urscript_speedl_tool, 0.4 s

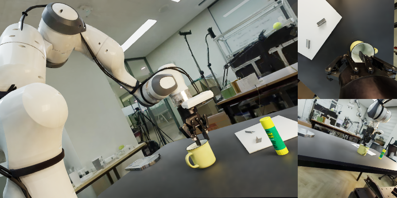R 148 198 791, -1 100 -3, -91 -2 -41, 44. Camera 286, 3 -7 100, 90 44 0

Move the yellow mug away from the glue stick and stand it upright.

speedl(in_tool([0.002, 0.000, 0.001, -0.01, 0.00, 0.00]), a=5)
rq_move(254)
